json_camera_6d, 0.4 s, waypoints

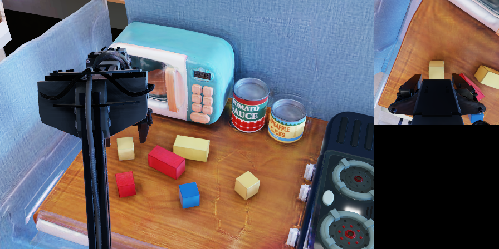R -110 19 879, 0 73 68, 99 -10 11, 50. Camera 672, 0 -72 -69
{"arm": {"position": [-0.110, 0.019, 0.879], "rotation": [-0.148, -0.675, 0.722, 0.989, -0.099, 0.110], "gripper": 0.050}}

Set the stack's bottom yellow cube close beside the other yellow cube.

{"arm": {"position": [-0.110, 0.042, 0.900], "rotation": [-0.148, -0.688, 0.711, 0.989, -0.099, 0.110], "gripper": 0.051}}
